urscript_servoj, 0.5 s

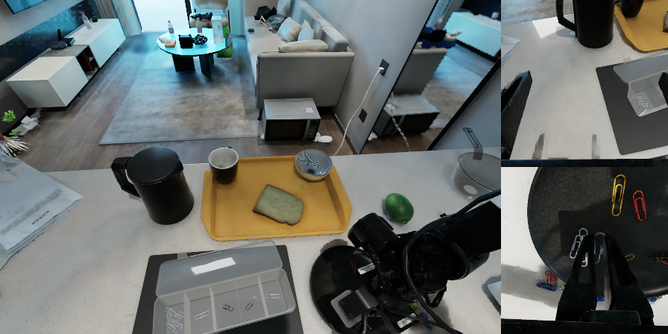R joints 25 117 -51 10 -6 -86, 268 -208 53, -3 -1 -100, 94 35 -3, 7. L joints 0 1 0 -4 -4 7, 148 322 285, 96 -7 -26, -10 -99 -8, 101. Camera 170 37 573, 68 -1 -74, 0 -100 0
servoj([0.4415, 2.0399, -0.8919, 0.1738, -0.1090, -1.5026]) # right
rq_move(237) # right
servoj([0.0017, 0.0225, 0.0052, -0.0674, -0.0710, 0.1187]) # left
rq_move(0) # left

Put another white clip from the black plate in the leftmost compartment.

servoj([0.6319, 2.0031, -1.1030, 0.3541, -0.0741, -1.1866]) # right
rq_move(255) # right
servoj([-0.0003, 0.0188, 0.0052, -0.0574, -0.0710, 0.1192]) # left
